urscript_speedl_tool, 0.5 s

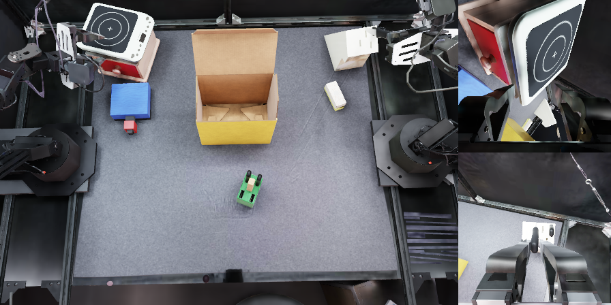R 367 754 504, -29 63 72, 95 8 31, 9. L -335 849 533, 60 59 54, 16 -75 64, 52. Camera 1010, -1 96 29, 100 1 0

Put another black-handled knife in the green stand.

speedl(in_tool([0.006, -0.132, 0.030, 0.28, -0.21, -0.62]), a=5) # right
rq_move(255) # right
speedl(in_tool([0.000, 0.000, 0.000, 0.00, 0.00, 0.00]), a=5) # left
rq_move(4) # left
